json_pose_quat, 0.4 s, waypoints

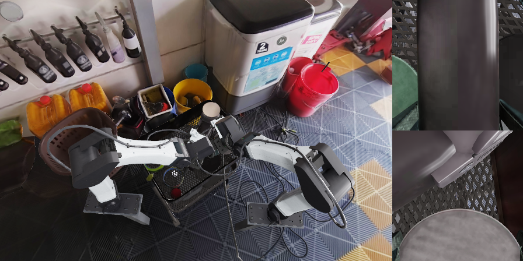R 290 -101 51, 53 18 -83, 55 -82 17, 96. L 205 18 42, 42 -13 -90, -32 -95 -2, 59. Camera -123 1 861, 48 1 -88, 7 -100 2
{"right": {"position": [0.290, -0.101, 0.051], "rotation": [0.003, -0.908, -0.300, -0.292], "gripper": 0.096}, "left": {"position": [0.205, 0.018, 0.042], "rotation": [0.028, 0.961, -0.161, 0.224], "gripper": 0.059}}

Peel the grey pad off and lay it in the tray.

{"right": {"position": [0.292, -0.101, 0.036], "rotation": [-0.015, -0.910, -0.305, -0.280], "gripper": 0.086}, "left": {"position": [0.208, 0.017, 0.044], "rotation": [0.034, 0.962, -0.154, 0.224], "gripper": 0.018}}
